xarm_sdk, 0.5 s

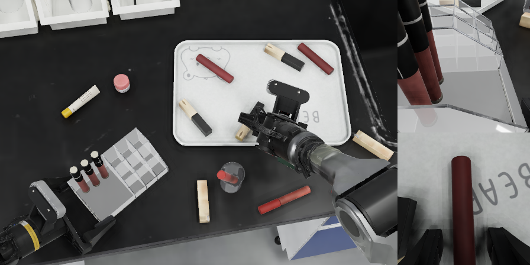R 405 -233 21, 43 -25 -87, -50 -87 1, 35. L 312 167 27, 47 -78 -41, -85 -52 1, 93. Camera 0 8 968, 41 -7 -91, -17 -99 0
right.set_servo_cartesian([405.4, -232.8, 20.5, 179.4, -29.9, -29.6])
right.set_gripper_position(300)
left.set_servo_cartesian([312.3, 167.0, 26.8, 178.9, -65.6, -57.3])
left.set_gripper_position(806)

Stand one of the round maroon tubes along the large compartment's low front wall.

right.set_servo_cartesian([403.1, -231.1, 14.4, 178.5, -29.1, -29.4])
right.set_gripper_position(78)
left.set_servo_cartesian([312.3, 166.9, 26.9, 178.7, -65.6, -57.1])
left.set_gripper_position(717)
